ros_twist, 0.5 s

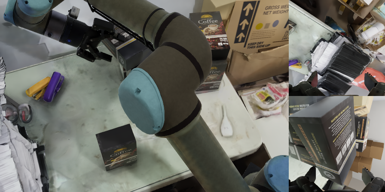R 576 -270 214, -73 -48 -49, -33 -38 86, 88. L 374 271 428, 51 0 -86, -1 100 -1, 88. Camera 137 195 1007, 30 -41 -86, -81 -59 0

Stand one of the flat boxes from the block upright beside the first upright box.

right_twist: {linear: {x: 0.008, y: -0.005, z: -0.024}, angular: {x: -0.03, y: 0.21, z: 0.15}}
right_gripper: {position: 0.087}
left_twist: {linear: {x: 0.000, y: 0.000, z: 0.000}, angular: {x: 0.00, y: 0.00, z: 0.00}}
left_gripper: {position: 0.088}
